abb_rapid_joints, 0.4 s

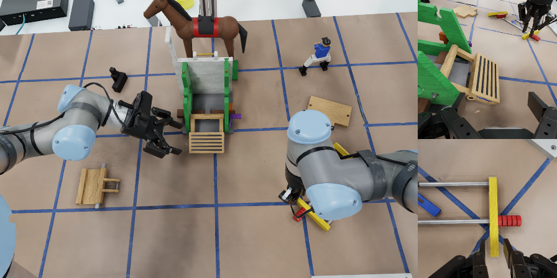R joints 97 -85 132 -124 -97 147, 327 -229 35, -22 -14 -96, -66 75 5, 28. L joints -83 -113 -117 -61 38 101, 493 91 77, -12 -81 -58, -98 0 21, 87. Camera 175 -20 791, 40 4 -91, -2 -100 -5
T_ROB_R: MoveAbsJ [96.8,-85.1,131.9,-123.7,-96.7,146.6], vmax, fine, tool0;
T_ROB_R: g_MoveTo 28.4;
T_ROB_L: MoveAbsJ [-83.0,-113.1,-116.9,-60.7,38.3,100.8], vmax, fine, tool0;
T_ROB_L: g_MoveTo 87.3;

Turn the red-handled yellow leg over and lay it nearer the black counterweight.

T_ROB_R: MoveAbsJ [96.6,-84.4,132.7,-125.2,-96.8,146.4], vmax, fine, tool0;
T_ROB_R: g_MoveTo 28.7;
T_ROB_L: g_MoveTo 87.6;
